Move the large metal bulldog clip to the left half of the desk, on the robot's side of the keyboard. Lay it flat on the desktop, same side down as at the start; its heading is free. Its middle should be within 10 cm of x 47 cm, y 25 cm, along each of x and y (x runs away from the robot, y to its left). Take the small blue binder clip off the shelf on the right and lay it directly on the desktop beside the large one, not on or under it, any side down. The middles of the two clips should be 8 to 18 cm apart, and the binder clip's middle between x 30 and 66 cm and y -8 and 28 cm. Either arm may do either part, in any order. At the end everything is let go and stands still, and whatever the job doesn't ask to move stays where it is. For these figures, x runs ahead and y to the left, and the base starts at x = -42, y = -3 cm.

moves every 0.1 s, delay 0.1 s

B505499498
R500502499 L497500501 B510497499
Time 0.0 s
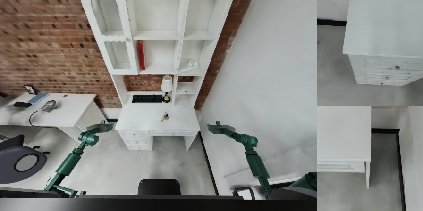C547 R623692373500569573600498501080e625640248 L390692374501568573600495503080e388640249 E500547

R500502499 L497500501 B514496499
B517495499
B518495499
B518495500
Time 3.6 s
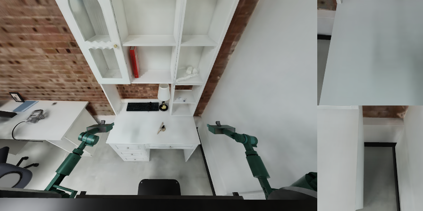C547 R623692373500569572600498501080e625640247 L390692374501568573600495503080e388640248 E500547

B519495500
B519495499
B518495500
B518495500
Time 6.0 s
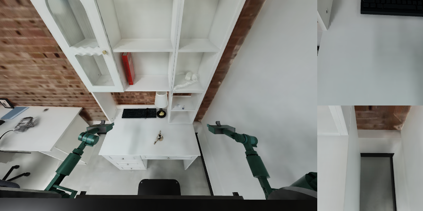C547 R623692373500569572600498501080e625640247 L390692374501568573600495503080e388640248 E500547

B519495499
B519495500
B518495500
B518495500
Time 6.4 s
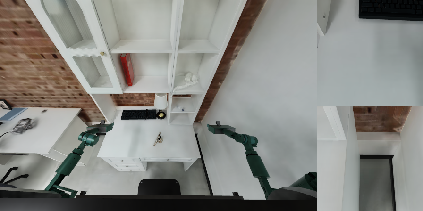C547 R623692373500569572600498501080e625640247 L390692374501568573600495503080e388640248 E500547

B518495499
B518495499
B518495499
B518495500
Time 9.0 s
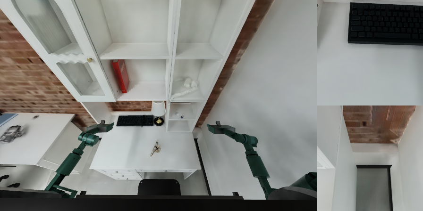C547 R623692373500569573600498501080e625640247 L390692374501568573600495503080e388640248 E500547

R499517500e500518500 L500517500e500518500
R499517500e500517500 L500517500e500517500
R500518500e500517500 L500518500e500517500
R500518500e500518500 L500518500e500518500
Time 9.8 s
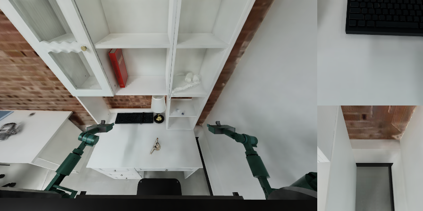C547 R623692373500569573600498501080e625640247 L390692374501569573600495503080e388640248 E500547

R500518500e500518500 L500518500e500518500
R500518500e500518500 L500517500e500518500
R500517500e500517500 L500517500e500517500
R500517500e500517500 L500518500e500517500
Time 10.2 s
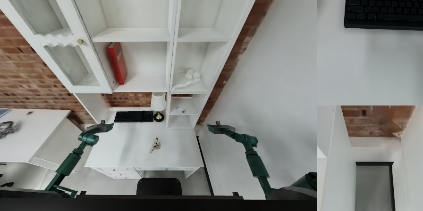C547 R623692373500569573600498501080e625640247 L390692374501569573600495503080e388640248 E500547

R500517501e500518500 L500518500e500518500
R500518501e500518501 L500518500e500518500
R500518500e500518500 L500517500e500518500
R500517500e500517500 L500517500e500517500
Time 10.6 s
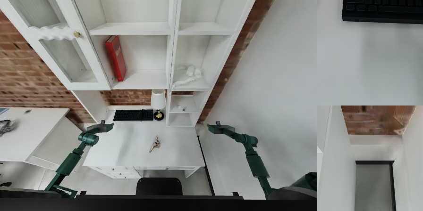C547 R623692373500569573600498501080e625640247 L390692374501569573600495503080e388640248 E500547

R500517500e500517500 L500518500e500517500
R500517500e500518500 L500517500e500518500
R500518500e500518500 L500517500e500518500
R500518500e500518500 L500518499e500518500
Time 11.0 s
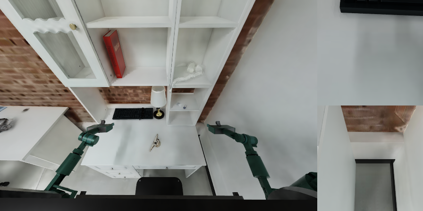C547 R623692373500569572600498501080e625640247 L390692374501569573600495503080e388640248 E500547

R500517500e500517500 L500518500e500517500
R500518500e500517500 L500518500e500517500
R500518500e500518500 L500517500e500518500
R500517500e500518500 L500518500e500518500
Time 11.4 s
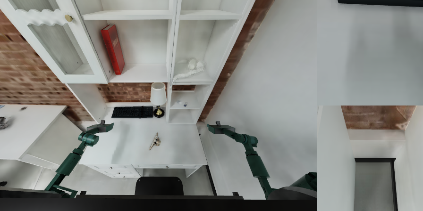C547 R623692373500569573600498501080e625640247 L390692374501569573600495503080e388640248 E500547

R499517500e500518500 L500518500e500517500
R499517501e500517500 L500517500e500517500
R500518500e500518500 L500518500e500518500
R500512500e500512500 L500512500e500512500
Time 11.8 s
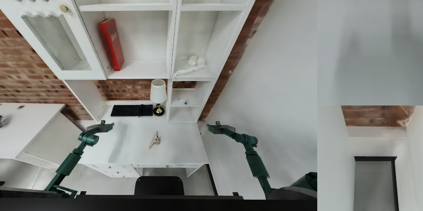C547 R623692373500569573600498501080e625639247 L390692374501569573600495503080e388639248 E500547

R500506500e500505500 L500505500e500505500
R500503500e500503500 L500502500e500503500
R500502500e500504500 L500503500e500504500
R500502500e500505500 L500503500e500505500
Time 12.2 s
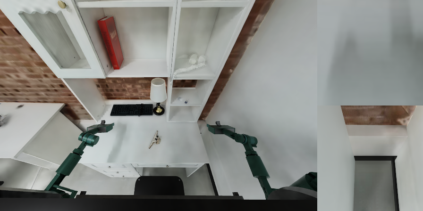C547 R623692373500569573600498501080e625640247 L390693374501569573600495503080e388640248 E500547

R500503500e500506500 L500503500e500506500
R500504500e500504500 L500503500e500504500
R500503500e500503500 L500503500e499503500
R500502500e500504500 L500503500e500504500
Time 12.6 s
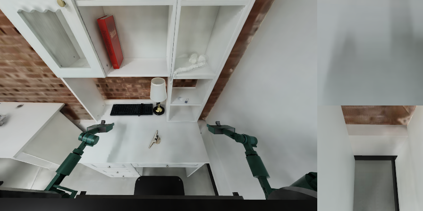C547 R623692373500569573600498501080e625640247 L390693374501569573600495503080e388640248 E500547

R500502500e501505500 L499502500e500505500
R500503501e501506501 L500503500e499506500
R500504501e500505501 L500504500e500505500
R500503500e500504500 L500503499e500504499
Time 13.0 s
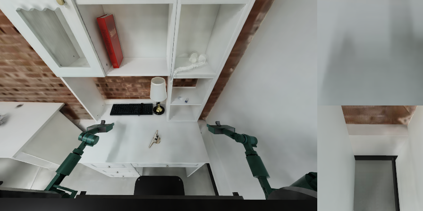C547 R623692372500569572600498501080e625641247 L390693374501568573600495503080e388640248 E500547

R500502500e500505500 L500503499e500505499
R500502500e500506500 L500503500e500506500
R500504500e500504500 L500503500e500504500
R500503500e500503500 L500503500e499503500
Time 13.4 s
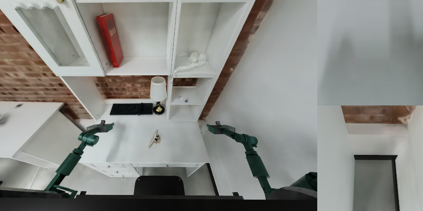C547 R623692373500569573600498501080e625640247 L390693374501568573600495503080e388640248 E500547

R500503500e500504500 L500503500e499504500
Re501504500 Le500504500
Re501504500 Le500504500
Re500504500 Le499504500
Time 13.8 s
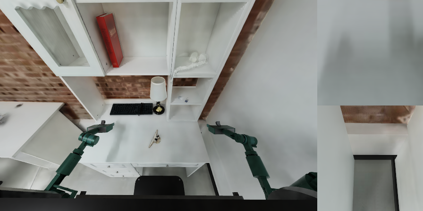C547 R623693373500569573600498501080e624640248 L390693374501568573600495503080e387640248 E500547

Re500504500 Le499504500
Re501504500 Le500504500
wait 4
R492492500 L511497497500506502500
R484484500499500500500 L523494494499511503500
R474474501498500500500 L538490490499519505500
R467466501498500500500 L549487486499525507500
R461461501498501501500 L555487484498528507500
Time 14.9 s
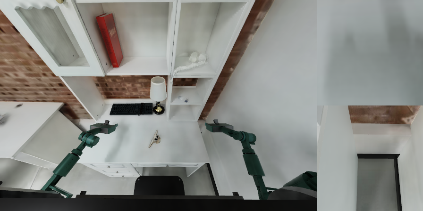C547 R611680372501571570600498501080e613641251 L409688369519571568595504470080e380638250 E500547

R459459501498501501500 L558486483498530508500
R458458502497500501500 L558488483498530508500
R459458502 L559490484498530508500
R458457502498500500500 L560492484499530508500
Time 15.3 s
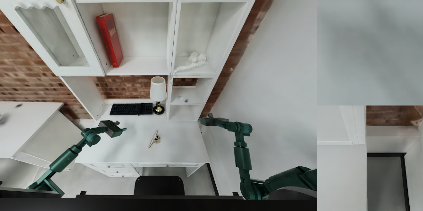C547 R593662372501574567600499501080e597638260 L436683361538576552570513430080e375635261 E500547

R458457501497501500500 L561493484499530508500
R458456502498501501500 L560495484498531508500
R458457502498500501500e477484532 L560496484498531508500
R459458504498500501500e484482538 L561498484499531508500
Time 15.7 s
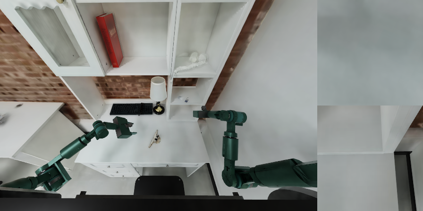C547 R576646372500577564600500500080e583632271 L458682354547582532533518407080e380631277 E500547

R460458507498500500500 L562501484499531508500
R467466522 L560503485498529508500
R475475536499500500500e496474545 L558503485498528508500
R488487537e511482541 L549502488499524506500
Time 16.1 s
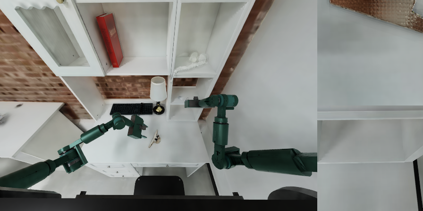C547 R562631383500578562600500500080e577622287 L487684346545589506481516403080e399623295 E500547

R498496535 L541502490499520504500
R500500525 L529502492499514503500
R500500516 L520500495500509502500
R500500508e509498508 L510500498500504501500
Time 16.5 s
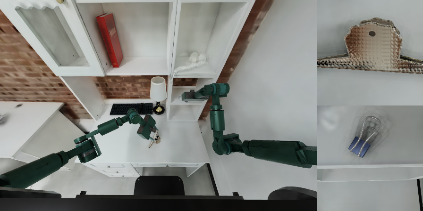C547 R561631393501578562600499500080e579618296 L497685344541591497463514408080e411618301 E500547

Re509501505 L502500499
hold
hold
hold
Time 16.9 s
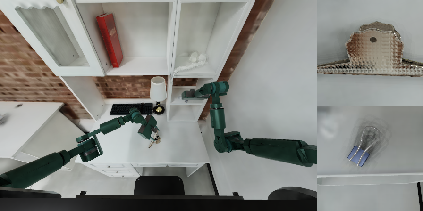C547 R562631393501578563600499499080e579616298 L498685344541591497462514408080e413617302 E500547

R499501501497509501460 L499507499
R498503503494517502460 L498514499
R495503505492524503466 L502521498
R494504506489531504477e476458525 L506526498
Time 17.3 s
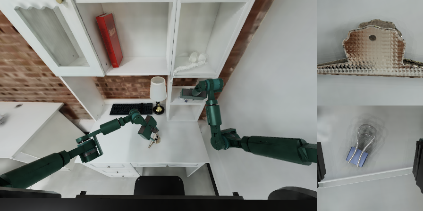C547 R560633394515585551595502469044e572606303 L498691344541591497463514408080e415618300 E500547

R495506507490530504488e486455530 L507522498
R499509509491527502500 L507516498
R500510508495514501500 L507512499
R502508507 L506511499
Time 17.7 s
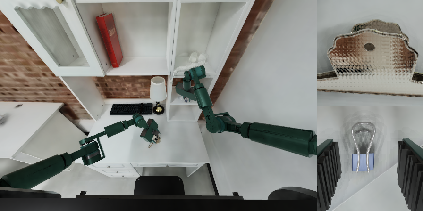C547 R560636398525590536581500442037e568594311 L501699343541591497463514408080e419618299 E500547

R504510504e512504506 L504509499
R503509503e513504506 L504508499
R503505502 L503505500
hold
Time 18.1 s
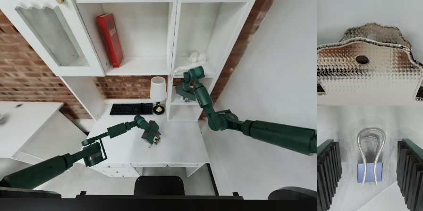C547 R561640398525590536581500442037e570593313 L502701342541591497463514408080e421618298 E500547

hold
hold
R500501501500500500487
R500502501500500500487
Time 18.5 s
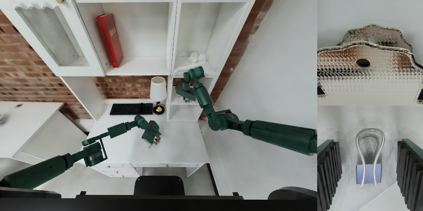C547 R561640399525590536581500442028e570593313 L502701343541591497463514408080e421618298 E500547

R501501500500500500471 L500500500500500500460
R501501500500500500475 L500500500500500500460
R500501500500500500483 L500500500500500500460
R500501500500500500483 L500501500500500500460
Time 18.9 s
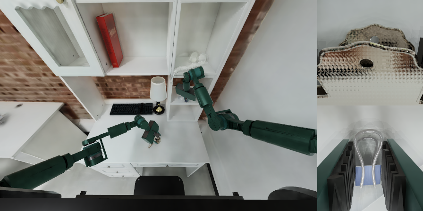C547 R561640399525590536581500442018e570593313 L502701343541591497463514408066e421618298 E500547

R500501500500500500483 L500501500500500500460
L500500500500500500460
R500491495 L500493500
R500482490 L500486500
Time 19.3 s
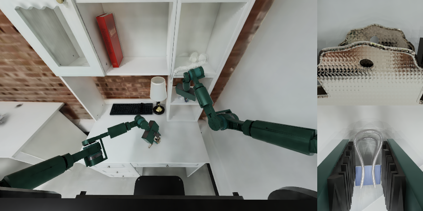C547 R561638398526590536581500441018e571594312 L502700342541591496462513408066e421618298 E500547

R500484480e507511497 L500483500
R499488471e509518493 L499481501
R501494476 L499485501
R500497484 L499490500
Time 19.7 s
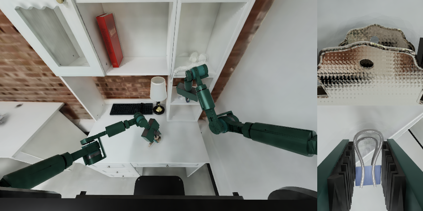C547 R561632388525590536581501441018e572598310 L502692342541591496462514409066e419617300 E500547

R500499493 L500496500e495497505
Le497497505
hold
hold
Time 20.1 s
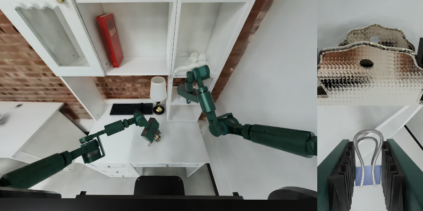C547 R561632386525590536581500441018e572600309 L502692342541591497462514409066e417617301 E500547

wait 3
R505500500 B500504499
R509500500 B500509499
R510501500 B500514499
R511501500 B500518499
